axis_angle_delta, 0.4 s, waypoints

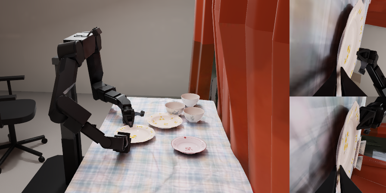R 324 -331 26, 14 89 -43, 6 43 90, 5. L 311 -132 22, 31 -84 -44, 16 -41 90, 6. Camera 566 -1766 813, -10 93 -34, 99 10 0

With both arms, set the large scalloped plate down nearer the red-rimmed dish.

right position: 0.0 -0.7 -0.2; rotation: -0.72 0.49 -0.49 0.7; gripper: 2.1
left position: -0.3 0.6 -0.2; rotation: 0.41 -0.63 0.66 0.4; gripper: 2.2
